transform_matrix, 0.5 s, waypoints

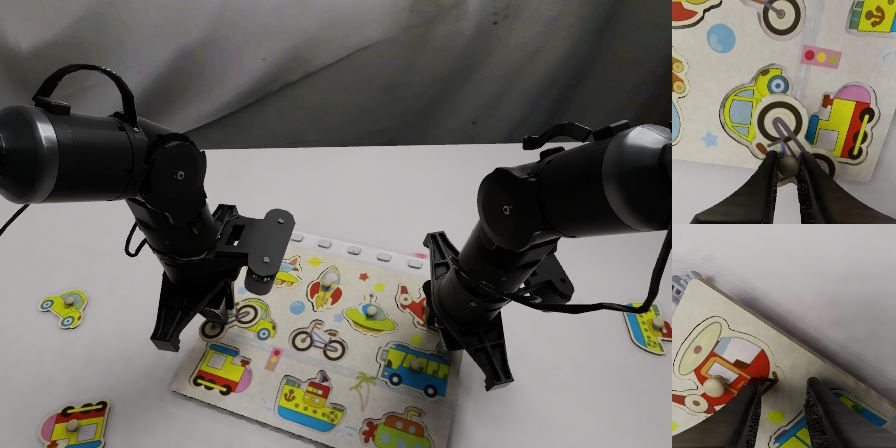R 304 -142 42, 20 14 -97, -94 -25 -23, 25. L 314 103 75, 10 -5 -99, -98 20 -10, 11. Camera 6 -37 477, 74 3 -67, 1 -100 -3
right matrix: 0.276 -0.940 0.202 0.304 -0.958 -0.252 0.140 -0.142 -0.080 -0.232 -0.969 0.042; gripper: 0.025
left matrix: -0.199 -0.975 0.095 0.314 -0.980 0.195 -0.050 0.103 0.030 -0.103 -0.994 0.075; gripper: 0.011

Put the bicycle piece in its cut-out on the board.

right matrix: 0.271 -0.941 0.205 0.305 -0.958 -0.244 0.148 -0.141 -0.089 -0.236 -0.968 0.040; gripper: 0.026
left matrix: -0.593 -0.798 0.104 0.322 -0.805 0.592 -0.042 0.034 -0.028 -0.109 -0.994 0.071; gripper: 0.000
